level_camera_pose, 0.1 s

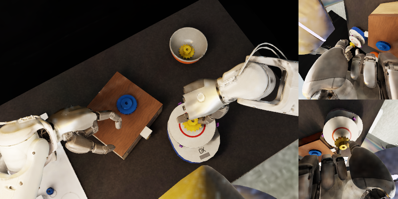R 121 795 190, -1 100 -8, 99 -1 -17, 23, tips -42 -78 194, -40 -112 198, -22 -78 99, -2 -81 93, 16 -87 81. L -93 747 134, 66 70 -27, 21 18 96, 44, tips -47 70 192, -46 128 199, -20 79 100, 0 81 94, 18 85 83. Camera 955, 0 95 30, 100 0 0
R530699298499600492599499483023t500500500i500500500m500500500r500500500l500500500 L477687283566570473521518596044t500500500i500500500m500500500r500500500l500500500

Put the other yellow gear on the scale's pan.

R531701298500600491599498483000i500501500 L477687283563573473521517596045
